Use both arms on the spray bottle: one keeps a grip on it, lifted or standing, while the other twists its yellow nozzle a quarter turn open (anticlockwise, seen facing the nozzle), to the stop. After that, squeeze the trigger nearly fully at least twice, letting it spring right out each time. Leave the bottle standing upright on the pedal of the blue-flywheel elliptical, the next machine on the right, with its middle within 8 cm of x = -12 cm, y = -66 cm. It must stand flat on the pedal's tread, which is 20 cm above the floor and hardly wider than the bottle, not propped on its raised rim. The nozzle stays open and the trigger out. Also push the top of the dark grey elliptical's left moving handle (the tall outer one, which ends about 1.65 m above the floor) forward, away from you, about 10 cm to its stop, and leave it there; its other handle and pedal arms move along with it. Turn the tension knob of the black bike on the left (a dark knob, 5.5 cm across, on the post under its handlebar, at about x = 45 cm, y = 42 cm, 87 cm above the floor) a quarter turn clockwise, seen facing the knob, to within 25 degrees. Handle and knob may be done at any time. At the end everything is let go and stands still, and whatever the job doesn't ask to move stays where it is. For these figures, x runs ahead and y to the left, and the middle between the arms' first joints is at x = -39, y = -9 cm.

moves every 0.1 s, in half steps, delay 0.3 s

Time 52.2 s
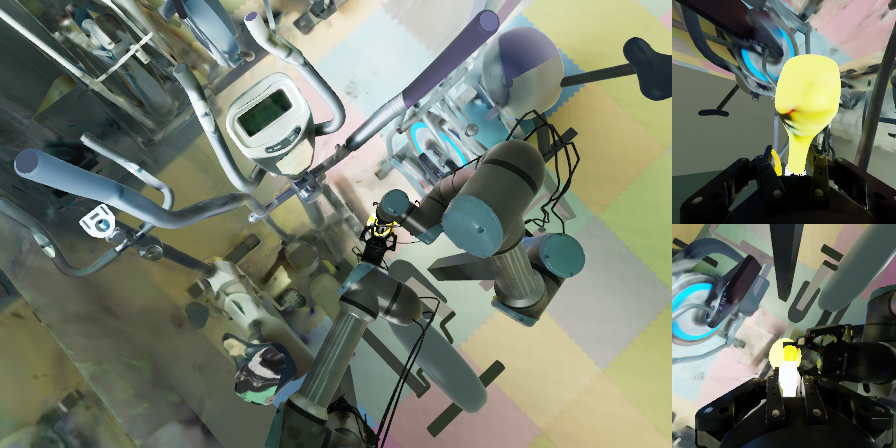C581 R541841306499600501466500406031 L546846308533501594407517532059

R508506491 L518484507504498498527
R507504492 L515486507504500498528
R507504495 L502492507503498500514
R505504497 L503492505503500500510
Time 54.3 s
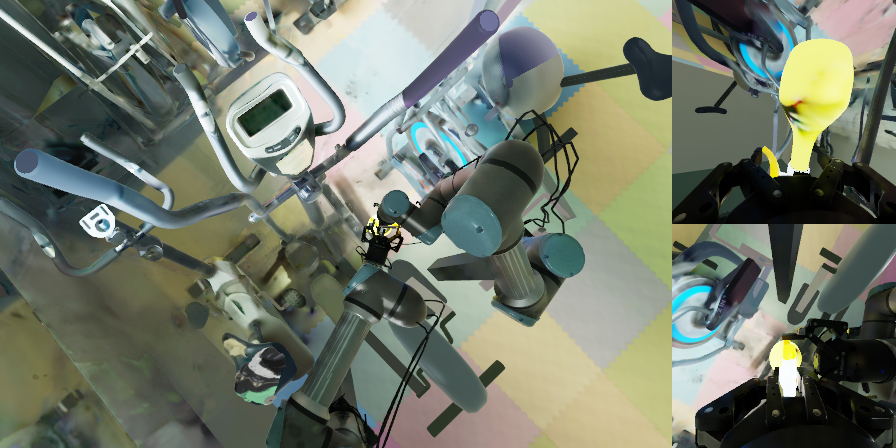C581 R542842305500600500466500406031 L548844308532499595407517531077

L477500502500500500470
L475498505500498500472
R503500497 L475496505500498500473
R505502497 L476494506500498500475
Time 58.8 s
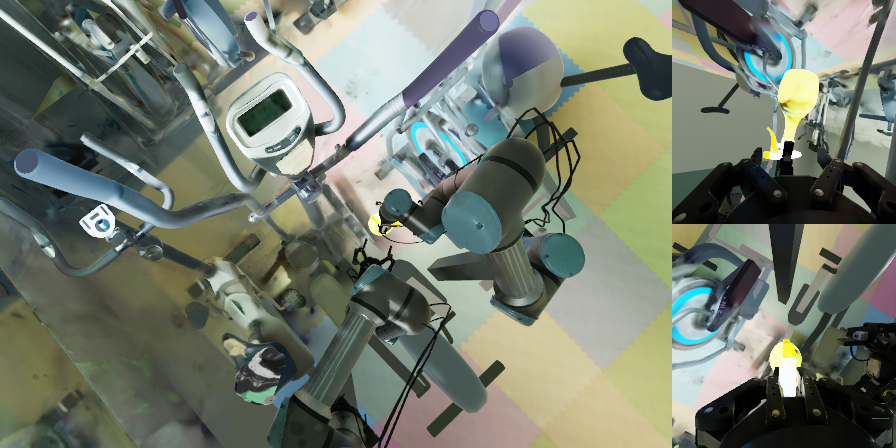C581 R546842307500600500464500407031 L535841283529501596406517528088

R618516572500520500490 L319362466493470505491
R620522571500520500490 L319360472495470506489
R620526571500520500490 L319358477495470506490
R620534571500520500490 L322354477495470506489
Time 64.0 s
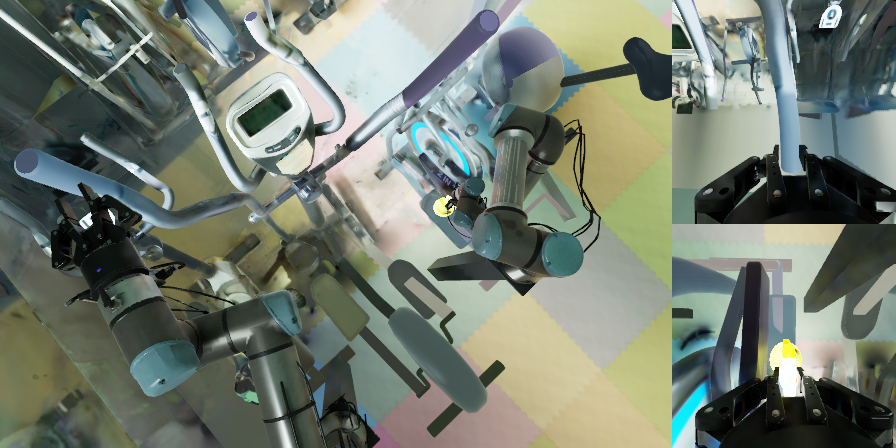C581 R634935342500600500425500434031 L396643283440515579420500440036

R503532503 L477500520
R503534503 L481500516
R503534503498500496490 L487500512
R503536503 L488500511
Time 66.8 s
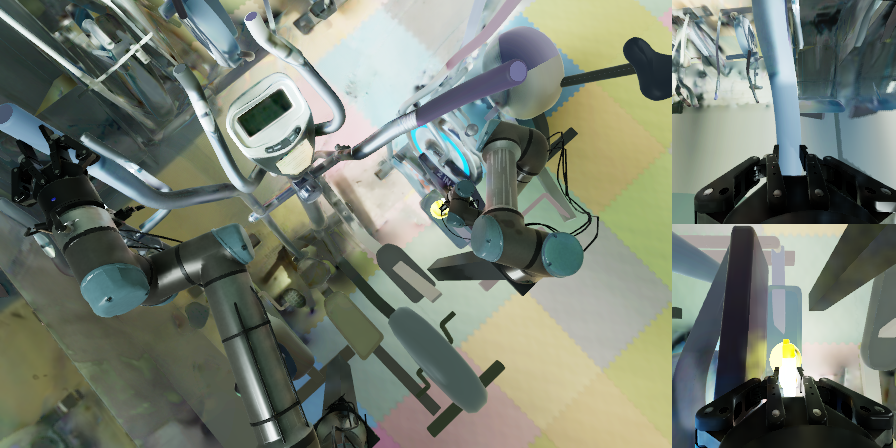C581 R635957343504600498425501434031 L376646308440515579420500440036

hold
hold
hold
hold
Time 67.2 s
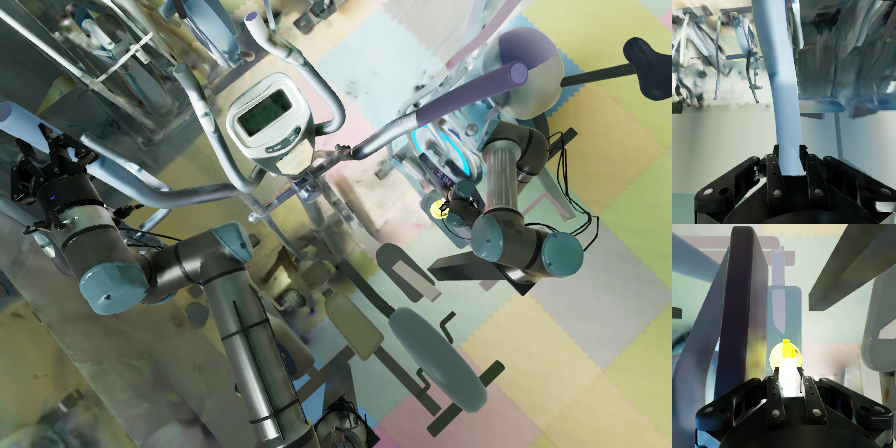C581 R635957343504600498425501434031 L376646308440515579420500440036

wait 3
R500500503500500500519
R500500503500500500519 L496500502
R500500503500500500519 L496500502
R500500503500500500519 L496502502
R500500503501500498515 L495502503
L495502503
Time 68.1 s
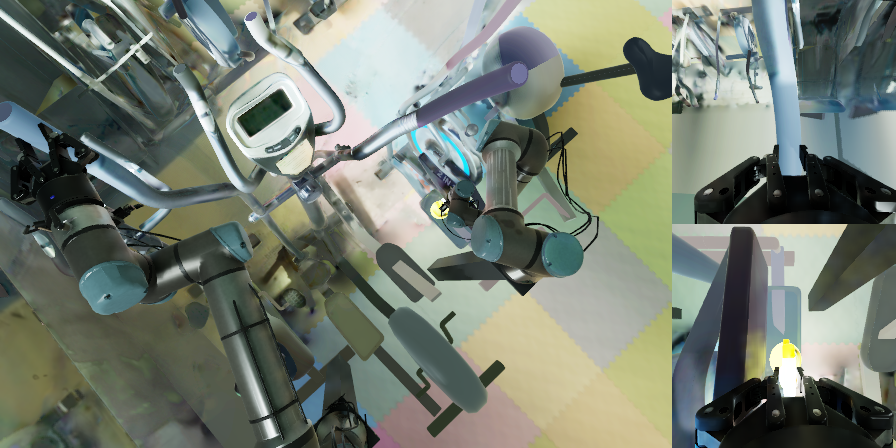C581 R635957343504600498425501434035 L376646308440515579420500440036

L495502503
L495502503
L495502503
L495502503
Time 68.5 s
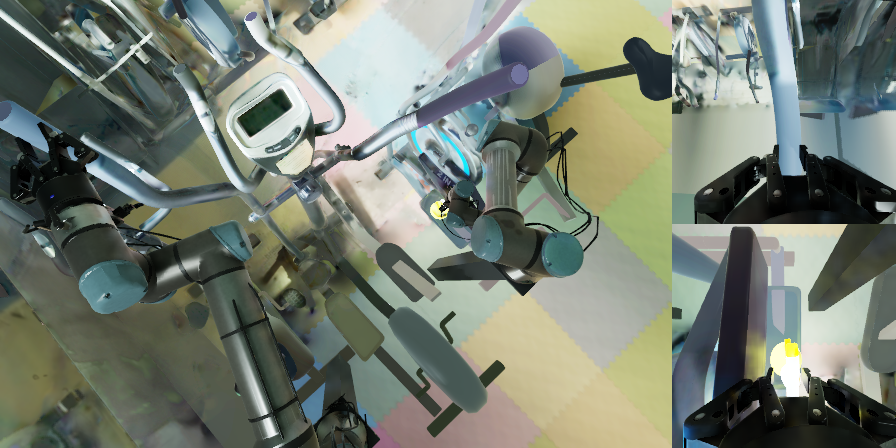C581 R635957343504600498425502434049 L376646309440515579420500440036

L495502503
L495502503
L495502503
L495502503
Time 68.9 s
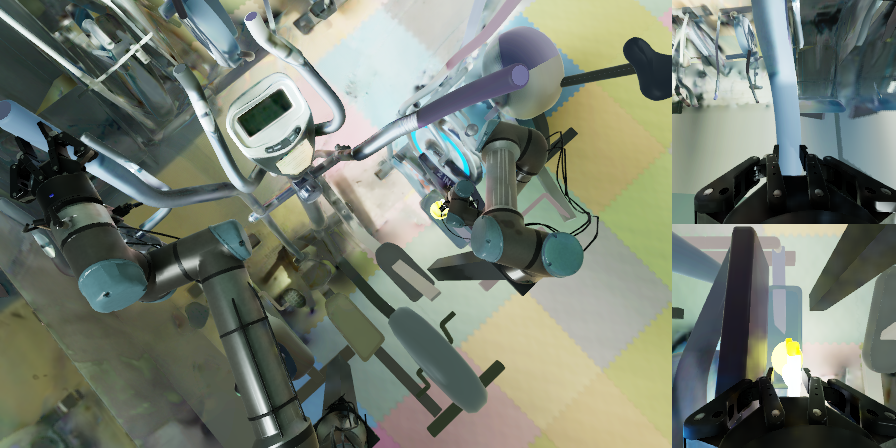C581 R635957344504600499425502434050 L375647309440515579420500440036

L495502503
L495502503
L495502503
L495502503
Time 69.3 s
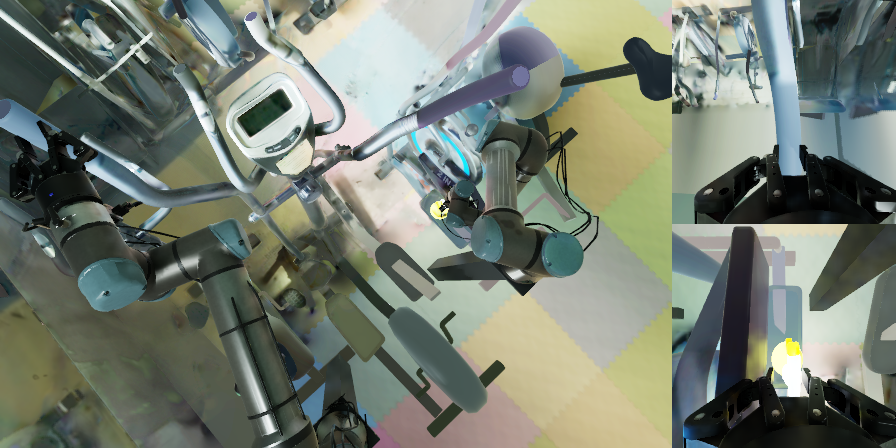C581 R635957343504600498425502434050 L375647309440515579420500440036

L500500500
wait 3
R500482500 L513500482
R500464500 L527500465
R500430503 L551500431
R502400507 L575496401
R502378507 L581496393
R500366506 L580498395
R502372504 L566498414
R502384504 L550498432
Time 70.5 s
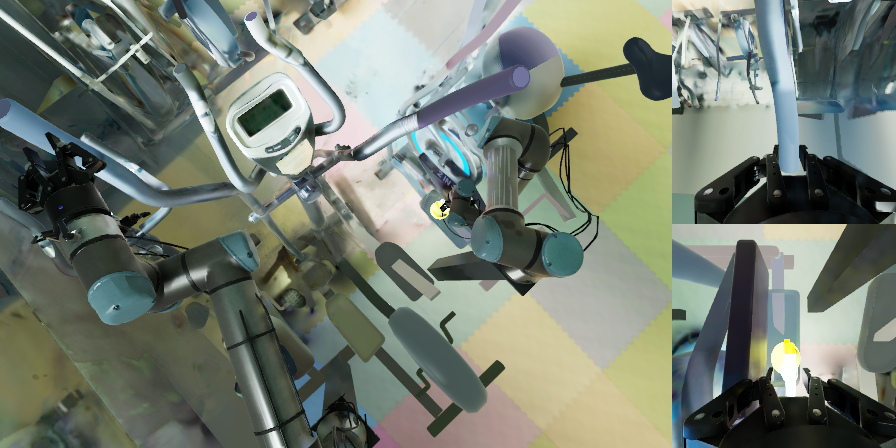C581 R635949343504600498425502434050 L381647301440515579420500440036

R502408504 L532498456
R502430504 L518498473
R502456504 L510498485
R502472504 L505498491
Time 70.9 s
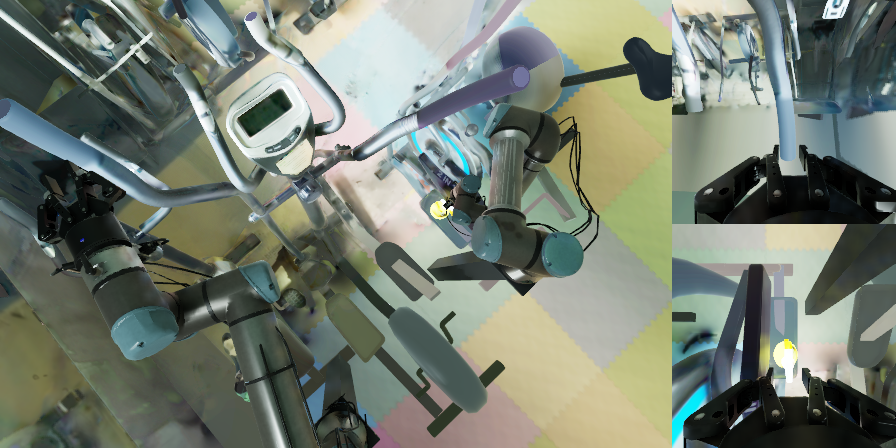C581 R635934343504600498425502434050 L389647291440515579420500440036

R500486506 L504498495
R500492506 L503498497
R500496506
R500496506
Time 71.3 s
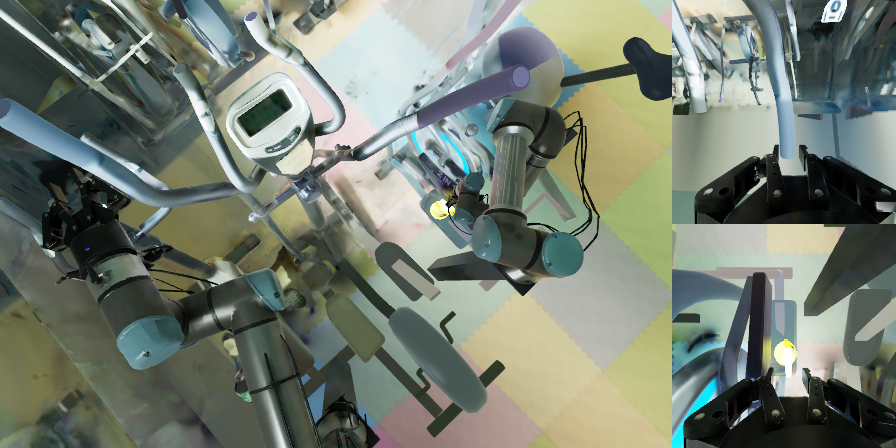C581 R635929343504600498425502434050 L390647290440515579420500440036

R500498503
hold
hold
hold
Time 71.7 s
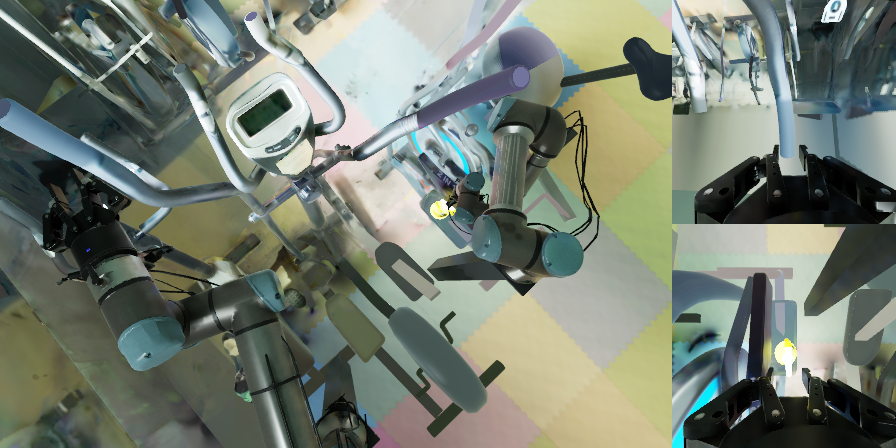C581 R635929343504600498425502434050 L390647289440515579420500439036

hold
hold
hold
hold
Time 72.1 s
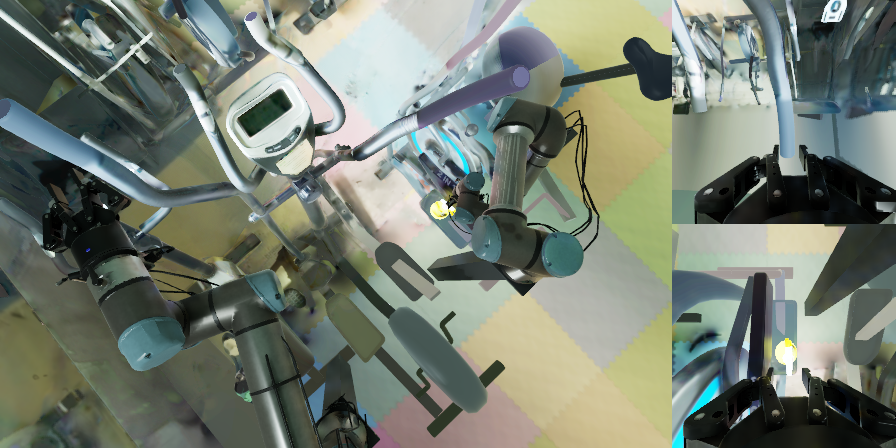C581 R635928343504600498425502434050 L390647289440515579420500439036

hold
hold
hold
hold
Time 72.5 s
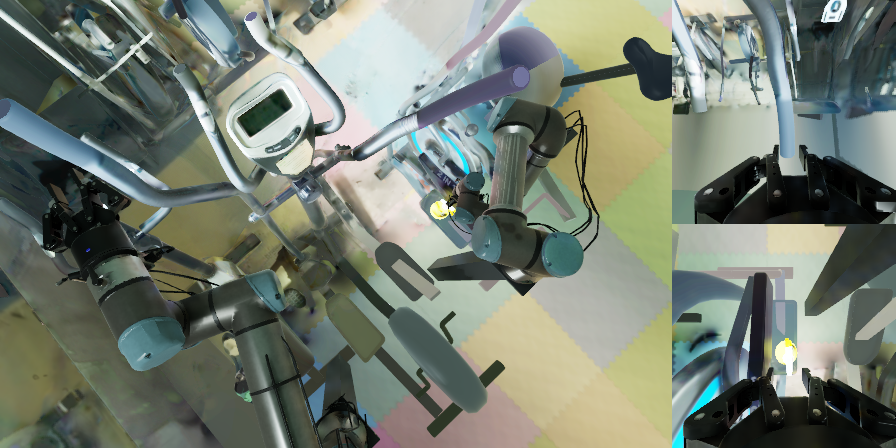C581 R635928343504600498425502434050 L390647289440515579420500439036

hold
hold
hold
hold
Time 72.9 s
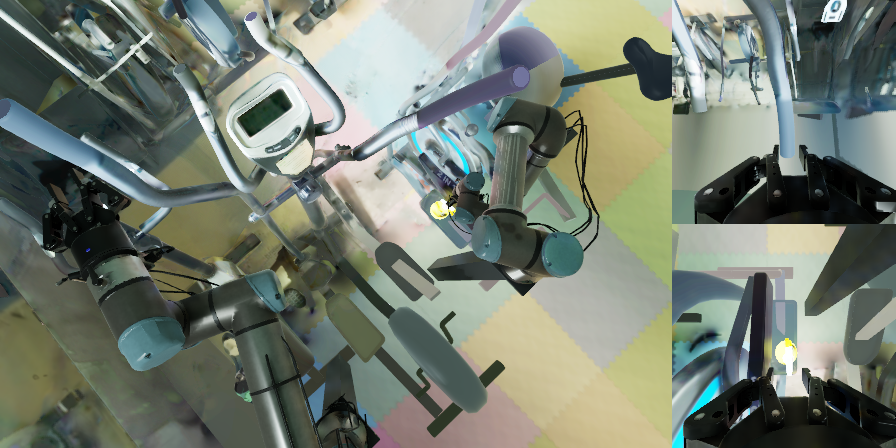C581 R635928343504600498425502434050 L390647289440515579420500439036

done
